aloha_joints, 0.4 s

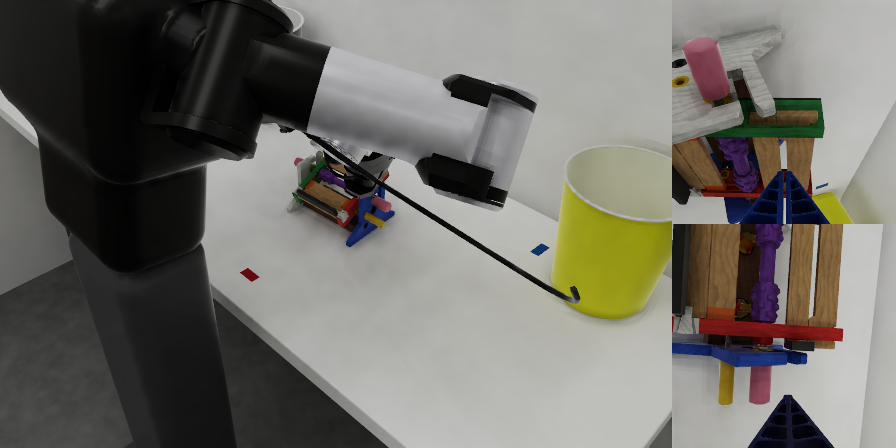R joints -58 -62 78 -127 -22 53 -95, 379 -83 138, 49 40 -78, 81 14 58, 0. L joints -51 56 -58 -110 56 53 -64, 412 72 132, 34 -36 -87, 94 5 34, 4. Camera -364 -746 822, 54 56 -62, 72 -70 -1
[-0.895, 0.979, -1.007, -1.912, 0.976, 0.922, -1.122, 0.04, -1.014, -1.089, 1.368, -2.222, -0.381, 0.920, -1.649, 0.00]

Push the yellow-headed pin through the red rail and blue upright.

[-1.042, 0.891, -0.979, -1.344, 1.643, 1.098, -0.561, 0.03, -1.096, -1.138, 1.500, -1.928, -0.598, 0.299, -1.964, 0.00]
